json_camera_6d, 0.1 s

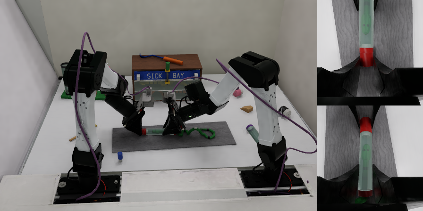R 23 99 1299, -90 37 23, 0 -53 85, 25. L -72 99 1299, 71 60 37, 1 52 -86, 23. Camera 822, 0 -84 -55
{"right": {"position": [0.023, 0.099, 1.299], "rotation": [-0.436, -0.765, -0.474, -0.002, -0.526, 0.851], "gripper": 0.025}, "left": {"position": [-0.072, 0.099, 1.299], "rotation": [0.701, -0.614, -0.361, 0.011, 0.517, -0.856], "gripper": 0.023}}

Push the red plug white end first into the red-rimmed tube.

{"right": {"position": [0.026, 0.097, 1.299], "rotation": [-0.429, -0.762, -0.486, -0.012, -0.533, 0.846], "gripper": 0.053}, "left": {"position": [-0.066, 0.097, 1.299], "rotation": [0.689, -0.614, -0.384, 0.001, 0.531, -0.847], "gripper": 0.051}}
